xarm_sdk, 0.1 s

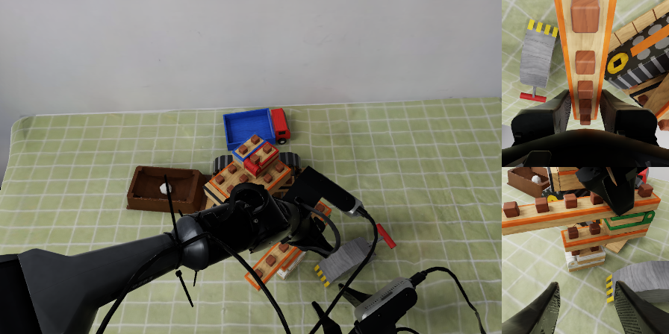R 146 -97 108, 73 46 -50, 54 -84 1, 45. L 271 -63 122, 34 -35 -87, 69 73 -2, 31. Camera 13 -3 711, 54 5 -84, 1 -100 -5
right.set_servo_cartesian([146.3, -96.9, 107.6, 178.8, -60.0, 33.8])
right.set_gripper_position(384)
left.set_servo_cartesian([271.2, -63.5, 121.9, -178.7, 29.2, 137.3])
left.set_gripper_position(265)

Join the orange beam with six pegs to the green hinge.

right.set_servo_cartesian([146.4, -96.9, 107.6, 178.9, -59.9, 33.7])
right.set_gripper_position(387)
left.set_servo_cartesian([270.9, -64.2, 118.0, -179.2, 29.4, 137.1])
left.set_gripper_position(147)
